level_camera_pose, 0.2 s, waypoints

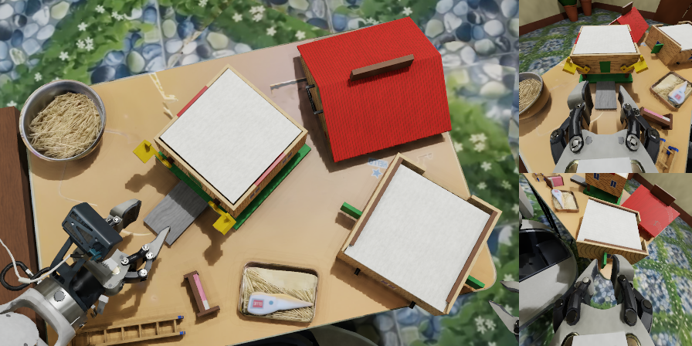R 319 873 57, -77 36 53, 46 -26 85, 23. L -145 863 158, 64 26 72, 75 0 -67, 46. Camera 949, 0 97 25, 100 0 0
R580718264423536553546474585023 L464716289564526572575500433046

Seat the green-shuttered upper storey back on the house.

R584723264422542547552500585025 L464716289564525572575500433047
